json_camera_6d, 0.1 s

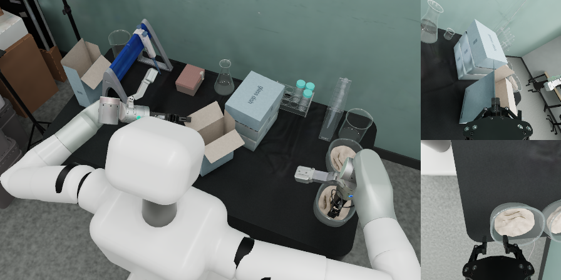R 380 210 1206, 0 49 87, 40 -80 45, 34. L -75 -68 1281, 91 7 40, 40 10 -91, 1. Camera 1255, 0 -55 -83
{"right": {"position": [0.380, 0.210, 1.206], "rotation": [-0.918, -0.344, 0.200, 0.398, -0.799, 0.451], "gripper": 0.034}, "left": {"position": [-0.075, -0.068, 1.281], "rotation": [0.107, -0.992, -0.061, 0.397, 0.099, -0.913], "gripper": 0.001}}

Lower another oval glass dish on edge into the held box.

{"right": {"position": [0.387, 0.215, 1.205], "rotation": [-0.917, -0.339, 0.210, 0.398, -0.796, 0.455], "gripper": 0.035}, "left": {"position": [-0.075, -0.068, 1.281], "rotation": [0.107, -0.992, -0.061, 0.396, 0.099, -0.913], "gripper": 0.000}}
